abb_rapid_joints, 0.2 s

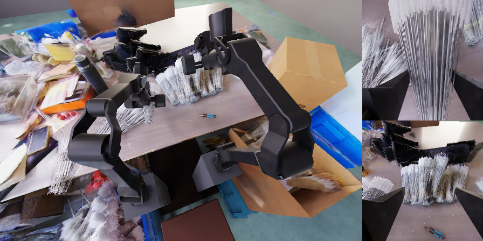R joints -1 69 75 -44 1 -1, 350 -198 295, 79 -3 -62, -2 -100 2, 86. L joints -21 102 76 -45 -2 -4, 374 55 90, 32 -9 -94, -28 -96 -1, 60. Camera -72 29 621, 49 -17 -85, -33 -95 -1
T_ROB_R: MoveAbsJ [-1.4,68.8,74.7,-44.0,0.7,-0.5], vmax, fine, tool0;
T_ROB_R: g_MoveTo 86.0;
T_ROB_L: MoveAbsJ [-20.8,101.7,75.6,-44.8,-2.0,-4.2], vmax, fine, tool0;
T_ROB_L: g_MoveTo 59.9;

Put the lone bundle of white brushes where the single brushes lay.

T_ROB_L: MoveAbsJ [-16.8,92.1,63.6,-43.3,6.3,20.1], vmax, fine, tool0;
T_ROB_L: g_MoveTo 19.1;
